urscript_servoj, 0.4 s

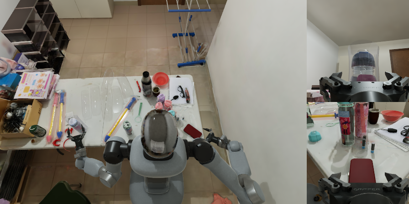R joints -125 44 57 99 27 15 -53, 238 -352 83, 54 65 -53, 77 -64 0, 101. L joints 86 -79 -91 -58 -51 -41 71, 274 650 178, 87 23 44, 26 -97 1, 101. Camera -190 14 1410, 48 1 -88, 0 -100 -1
servoj([-2.1838, 0.7652, 1.0008, 1.7273, 0.4766, 0.2636, -0.9241]) # right
rq_move(2) # right
servoj([1.4963, -1.3723, -1.5958, -1.0074, -0.8977, -0.7149, 1.2370]) # left
rq_move(1) # left

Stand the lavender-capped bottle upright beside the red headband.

rq_move(1) # right
servoj([1.5938, -1.4629, -1.6724, -1.2102, -0.9073, -0.6143, 1.2263]) # left
rq_move(0) # left
